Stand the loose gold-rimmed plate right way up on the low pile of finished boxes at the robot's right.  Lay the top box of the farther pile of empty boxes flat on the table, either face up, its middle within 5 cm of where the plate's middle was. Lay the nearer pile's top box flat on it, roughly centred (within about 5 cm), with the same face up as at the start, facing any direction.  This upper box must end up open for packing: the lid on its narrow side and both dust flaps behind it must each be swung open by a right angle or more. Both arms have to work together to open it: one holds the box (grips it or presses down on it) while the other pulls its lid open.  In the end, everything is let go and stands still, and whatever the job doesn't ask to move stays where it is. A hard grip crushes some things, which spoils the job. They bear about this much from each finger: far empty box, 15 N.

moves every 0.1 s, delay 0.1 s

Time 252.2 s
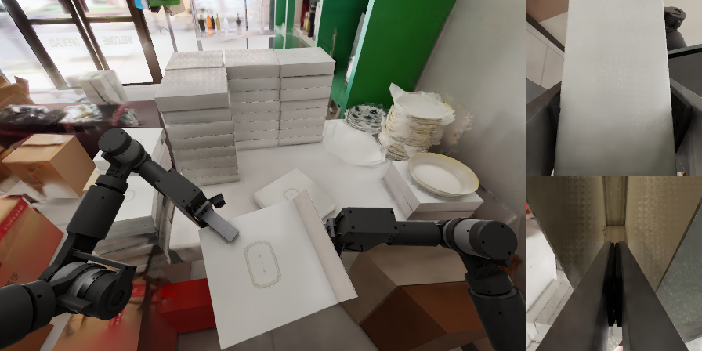C544 R512597312400502504497404471000e606628252 L487599308579515441497404472043e414603290 E500544

R508497507
R509497507
R509497507
R510497508
R508497506
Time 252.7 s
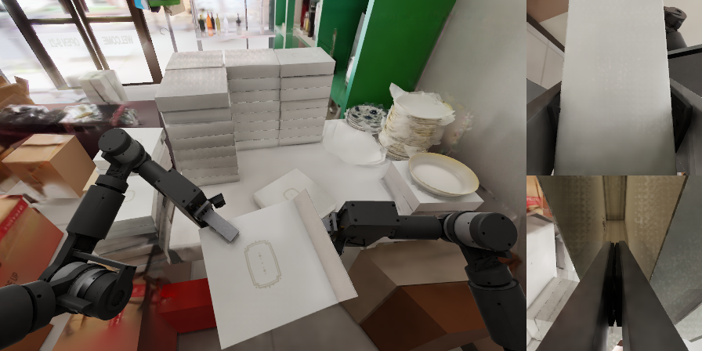C544 R515596315400502503497404471000e607627255 L487599308579515441497404472043e414603290 E500544

R507497507
R508496510
R509496511
R506496511
R503495512
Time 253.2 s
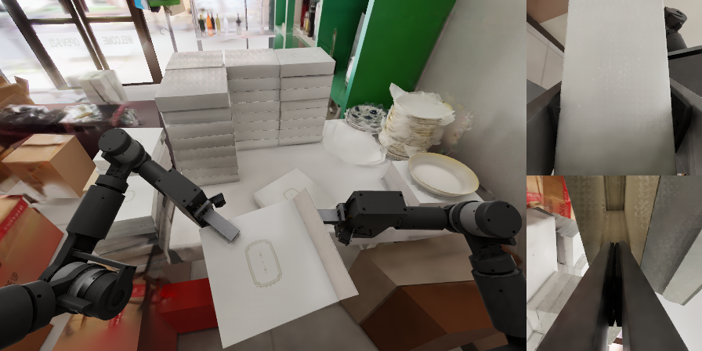C544 R519595320400502503497404471000e609625259 L487599308579515441497404472043e414603290 E500544

R502495513
R502496510
R498496510
R495496511
R494496512
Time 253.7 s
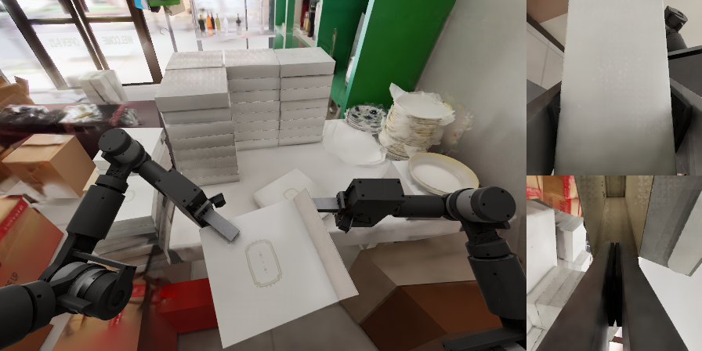C544 R519593326400502504497404471000e609622264 L487599308579515441497404472043e414603290 E500544

R496497507
R500500496500496499500
R503503488499492498500
R504502487500491498500
R505503487500491498500
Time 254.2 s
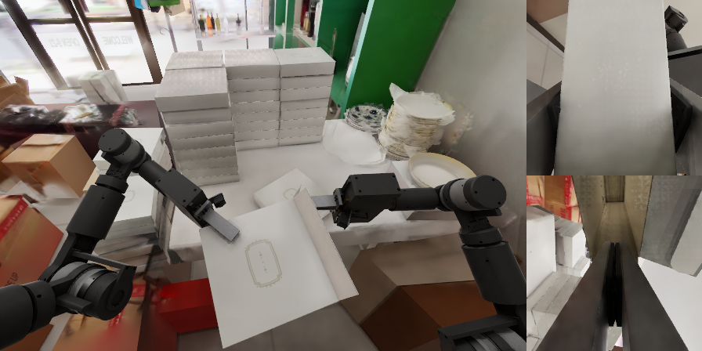C544 R519593325400504496498404472000e608620269 L487599308579515441498404472043e414603290 E500544

R503501492500495498500
R503501491500495498500
R504503488500492498500
R504503487500491498500
R504503487500492497500
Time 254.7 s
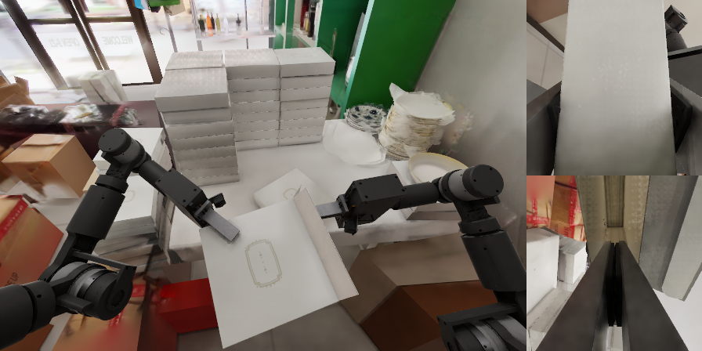C544 R521595319402507483498404471000e609617272 L487599308579515441498404472043e414603290 E500544

R503502491500495498500
R503502491500494499500
R504503488500492498500
R504503487500491497500
R505503487500491497500
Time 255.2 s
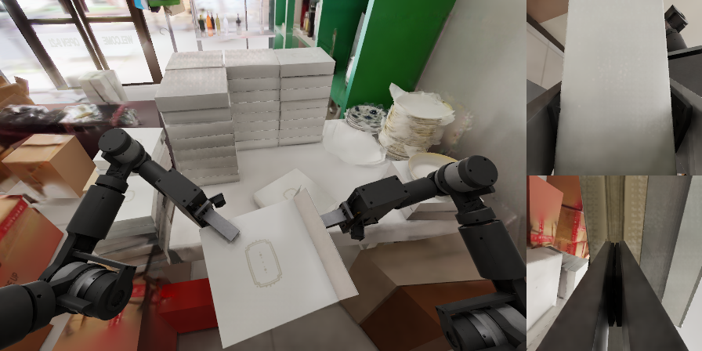C544 R523597313405511470498404471000e609614276 L487599308579515441497404472043e414603290 E500544

R503501491500495499500
R503501491500495499500
R504503488500492498500
R504503487500491497500
R504503487500491497500
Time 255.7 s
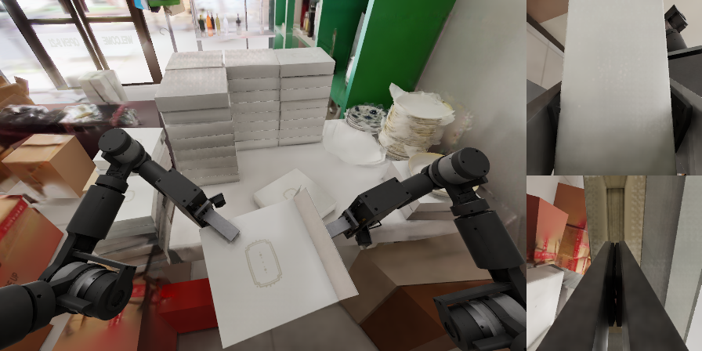C544 R525599307411515458497404471000e609612279 L487599308579515441498404472043e414603290 E500544

R503502492500495499500
R503501491500495499500
R504502488500492498500
R504503487500491497500
R505503487500491497500
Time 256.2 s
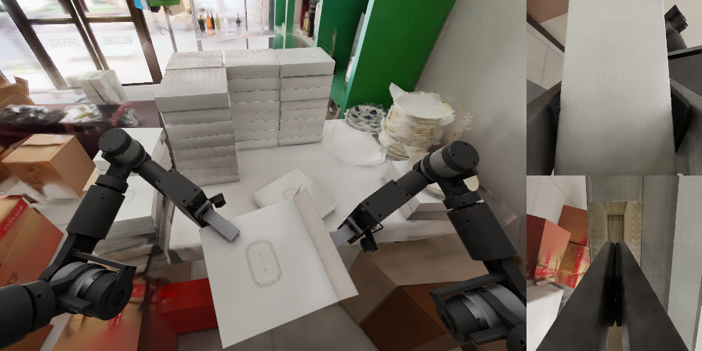C544 R527600301418518446498404471000e608609282 L487599308579515441498404472043e414603290 E500544

R503502491500495498500
R496501493
R490502493
R489502492
R489502492
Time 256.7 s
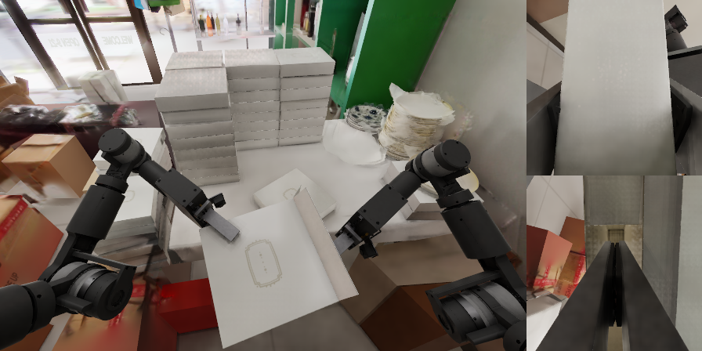C544 R525601297422520441497404471000e606609283 L487599308579515441498404472043e414603290 E500544

R490502493
R490503492
R490503491
R490502490
R491502492
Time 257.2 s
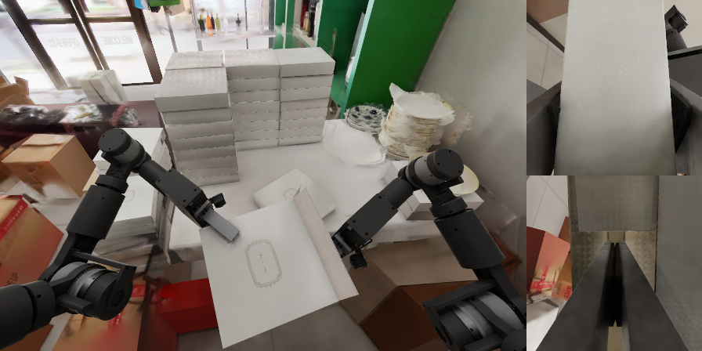C544 R520603292422520441497404471000e604612280 L487599308579515441498404472043e414603290 E500544

R501501496
R511500498
R511499499
R511499500
R513499500
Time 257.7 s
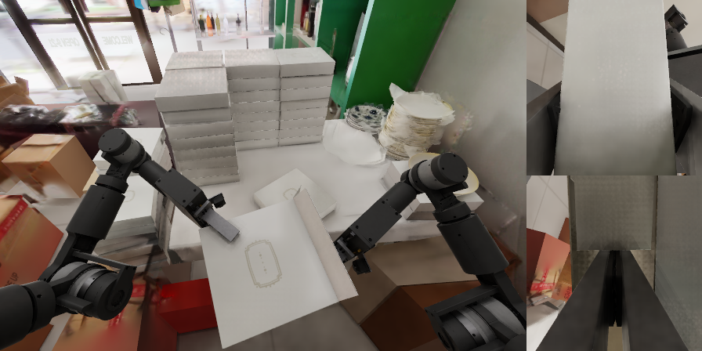C544 R522603290422520441497404471000e605613278 L487599308579515441498404472043e414603290 E500544

R510500500
R510500498
R512500497
R513500497
R512501495
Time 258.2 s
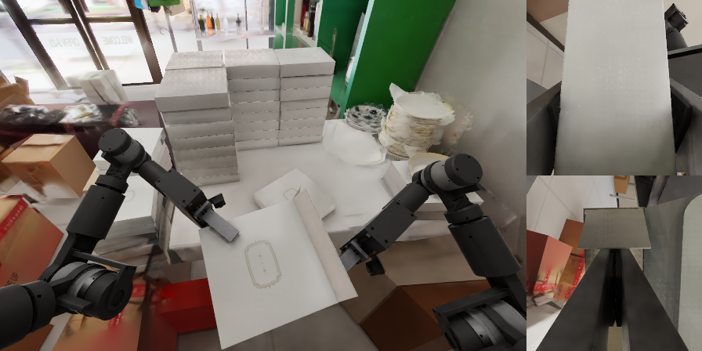C544 R528603290422520441497404471000e609614277 L487599308579515441498404472043e414603290 E500544

R511502492
R511502491
R508502493
R504502491
R503503488
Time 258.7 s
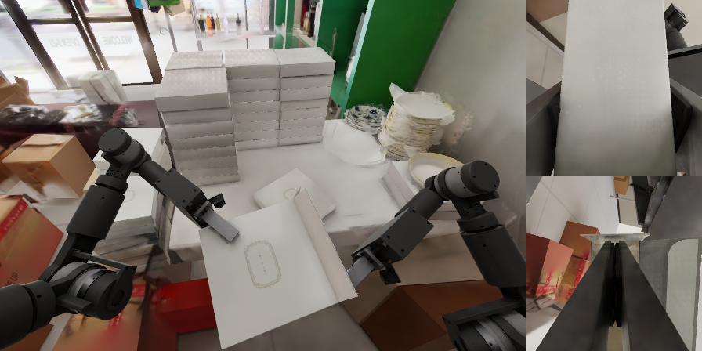C544 R533605286422520441497404471000e612615273 L487599308579515441498404472043e414603290 E500544

R503504487
R501502492
R505499501
R510497506
R511497507
